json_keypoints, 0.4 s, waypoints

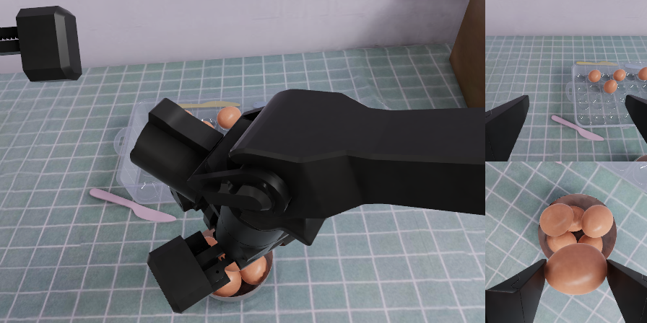R 230 73 127, 29 21 -94, 56 -83 -1, 50. L 362 290 313, 77 1 -64, 1 -100 0, 86. Camera -1 30 534, 67 7 -74, 1 -100 -8
{"right": {"points": [195.7, 48.1, 238.8, 210.6, 101.6, 126.9, 249.7, 44.0, 126.2]}, "left": {"points": [269.8, 289.4, 390.0, 362.6, 237.4, 313.4, 361.5, 343.1, 313.3]}}

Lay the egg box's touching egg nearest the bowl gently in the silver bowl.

{"right": {"points": [198.0, 47.3, 220.5, 213.9, 98.8, 108.4, 250.4, 45.0, 107.7]}, "left": {"points": [269.7, 289.3, 390.0, 362.6, 237.3, 313.5, 361.6, 343.0, 313.3]}}
